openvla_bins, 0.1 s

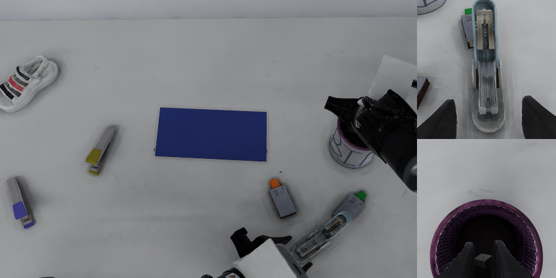R 255 -33 844, 20 -7 98, 92 37 -16, 11. L 131 183 828, 72 -22 66, 56 75 -36, 43. Camera 868, 0 -44 -90

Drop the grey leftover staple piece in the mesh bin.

128 128 128 128 128 128 18 128 128 128 128 128 128 127
